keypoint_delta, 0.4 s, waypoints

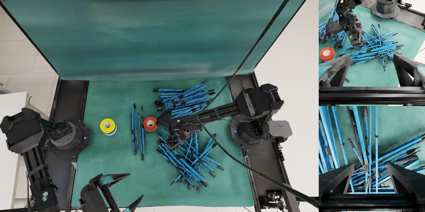R 118 904 243, 25 97 -5, 72 -15 68, 49. L -78 615 25, 74 43 51, 57 -1 -82, 70. Camera 980, 0 90 43, 100 0 0

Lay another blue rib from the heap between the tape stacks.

R503522499501500497507497503 L500500500503500496497500504
